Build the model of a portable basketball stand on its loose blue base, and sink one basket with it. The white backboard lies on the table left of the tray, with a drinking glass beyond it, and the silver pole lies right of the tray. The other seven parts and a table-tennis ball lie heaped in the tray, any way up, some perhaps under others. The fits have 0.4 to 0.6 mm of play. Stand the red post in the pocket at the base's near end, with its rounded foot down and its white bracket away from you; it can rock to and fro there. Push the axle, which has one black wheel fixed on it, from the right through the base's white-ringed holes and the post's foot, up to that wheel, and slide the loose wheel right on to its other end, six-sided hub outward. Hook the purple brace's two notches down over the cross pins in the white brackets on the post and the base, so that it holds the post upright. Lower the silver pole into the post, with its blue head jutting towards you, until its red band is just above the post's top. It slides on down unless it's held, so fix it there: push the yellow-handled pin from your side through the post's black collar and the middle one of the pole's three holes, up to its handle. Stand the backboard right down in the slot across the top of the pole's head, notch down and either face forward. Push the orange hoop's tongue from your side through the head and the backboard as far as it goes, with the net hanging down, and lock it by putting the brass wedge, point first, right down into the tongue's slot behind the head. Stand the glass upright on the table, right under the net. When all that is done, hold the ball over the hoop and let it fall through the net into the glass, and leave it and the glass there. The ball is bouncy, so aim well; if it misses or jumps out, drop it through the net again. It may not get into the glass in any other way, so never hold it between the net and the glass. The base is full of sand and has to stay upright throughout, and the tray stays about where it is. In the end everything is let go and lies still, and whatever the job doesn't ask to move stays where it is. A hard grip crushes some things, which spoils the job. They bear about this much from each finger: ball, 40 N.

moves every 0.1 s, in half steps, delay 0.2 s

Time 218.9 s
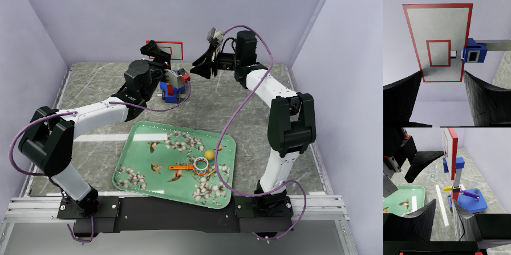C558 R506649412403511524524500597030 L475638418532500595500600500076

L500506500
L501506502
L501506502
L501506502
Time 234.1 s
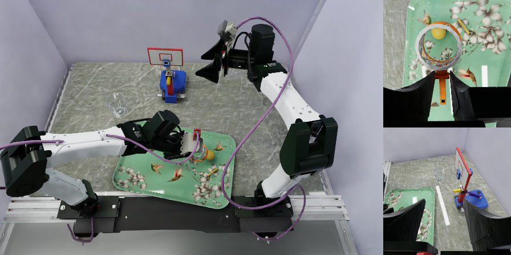C558 R513628393404509527527497596072 L501684345576562517497531405026

R558486370486518497500 L492356550593516431490
R556508364484518498500 L486352546597512436490
R552516364485518500500 L479348540601508439490
R547538368486520503500 L473360530594504448490
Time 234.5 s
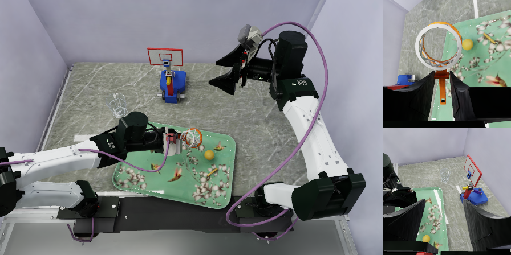C558 R521618373406508533532494594072 L498671351590533529503560420026

R541558374485522506500 L467376519586500456490
R534586401485526510500 L469408510564498466490
R531598426485530512500 L474434504548498475490
R525608475489536515500 L481452501532500483490
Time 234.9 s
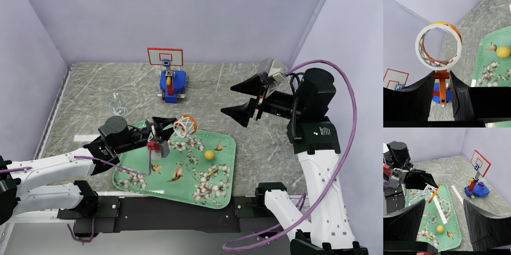C558 R529621345410504543542490590072 L493657356594500535518585450026

R523608515492542518500 L485464500523500487490
R511584549495540519500 L489474500516500492490
R501558568497538520500 L490482497512500493490
R485520577500536522500 L491486499509500494490
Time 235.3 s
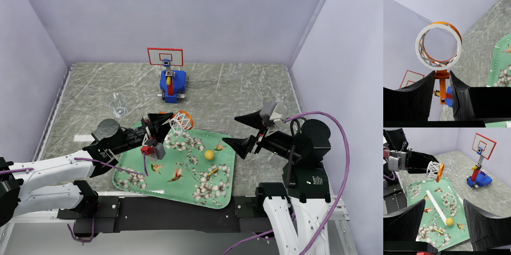C558 R531638338415501553552495585072 L492653356594492534523588458026

R478500580500536522500 L491488499509500494490
R469482570502534521500 L491490499507500495490
R464478568499534520500 L493490498505500496490
R459486555496532517500 L497492499
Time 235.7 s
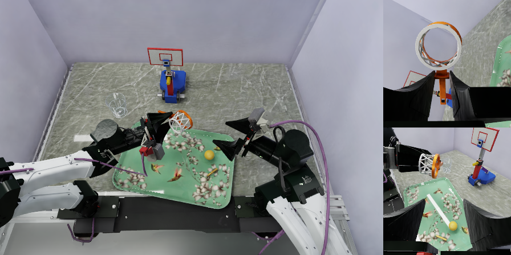C558 R525645342418497556556501583072 L492652356593490534524589460026

R456488541496528517500 L500496500
R463488532497528514500
R468488528497526514500 L501504502
R473488524496526512500 L501506502
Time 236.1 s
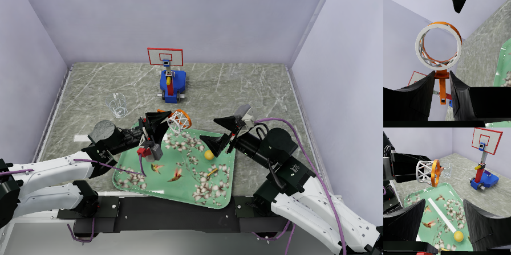C558 R516645345420495560559505580072 L491650356593487534526589462026

R475490518496524512500 L501506502
R475492512496522512500 L501506502
R475492508496520512500 L501506502
R475496501495516510500 L501506502
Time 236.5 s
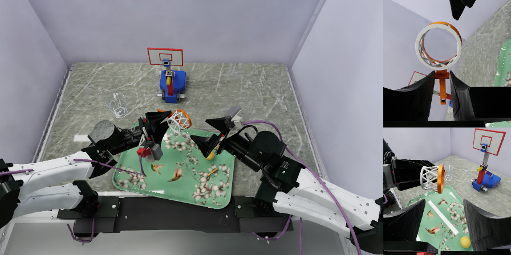C558 R510645344423494563563508577072 L491650356593487534526589462026

R476500499495514509500 L501506502
R480504499496512506500 L501506502
R483504500495510504500 L501506502
R491504506497508503500 L501506502
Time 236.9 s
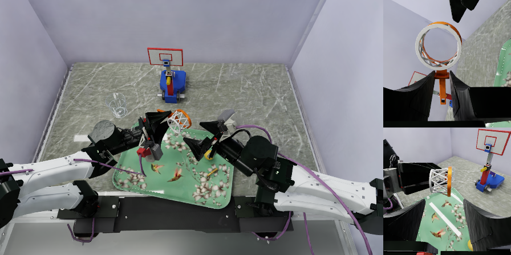C558 R506645342424493565564510576072 L491650356593487534526589462026

R495504509497508503500 L501504502
R497500510497508503500
R497502510497506503500
R497502508497506503500
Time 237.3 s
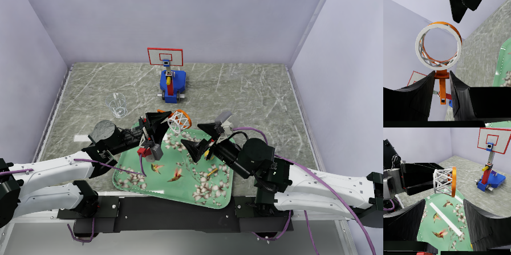C558 R504645341425493566565511575072 L491651356593488534525589462026

R496502506
R496502506
R497502503
hold
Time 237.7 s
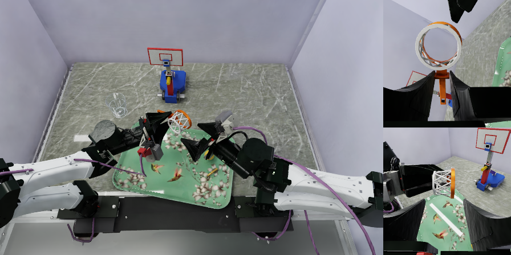C558 R504645342426493567566512574072 L491651356593489534525589462026

hold
hold
hold
hold
